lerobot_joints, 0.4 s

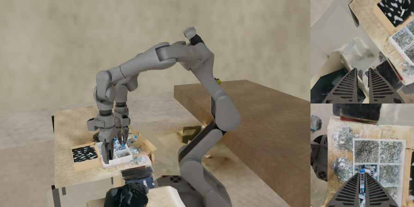R joints 31 16 -104 -66 22 -59 61, 418 184 69, 1 1 -100, 93 37 1, 14. L joints -82 64 156 -86 -87 63 -22, 446 494 146, 0 0 -100, -31 -95 0, 32. Base. Camera 215 1646 855, 0 -94 -34, -100 0 0
{"right_j1.pos": 31.5, "right_j2.pos": 16.2, "right_j3.pos": -104.4, "right_j4.pos": -66.1, "right_j5.pos": 22.4, "right_j6.pos": -58.7, "right_j7.pos": 60.8, "right_grip.pos": 11, "left_j1.pos": -81.6, "left_j2.pos": 63.6, "left_j3.pos": 156.1, "left_j4.pos": -86.1, "left_j5.pos": -86.7, "left_j6.pos": 63.0, "left_j7.pos": -22.0, "left_grip.pos": 26, "forward.pos": 0.0, "left.pos": 0.0, "turn_left.pos": 0.0}

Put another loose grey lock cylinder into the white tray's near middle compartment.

{"right_j1.pos": 30.1, "right_j2.pos": 17.2, "right_j3.pos": -105.7, "right_j4.pos": -63.2, "right_j5.pos": 23.4, "right_j6.pos": -57.3, "right_j7.pos": 59.7, "right_grip.pos": 6, "left_j1.pos": -81.6, "left_j2.pos": 63.6, "left_j3.pos": 156.1, "left_j4.pos": -86.1, "left_j5.pos": -86.7, "left_j6.pos": 63.0, "left_j7.pos": -22.0, "left_grip.pos": 27, "forward.pos": 0.0, "left.pos": 0.0, "turn_left.pos": 0.0}
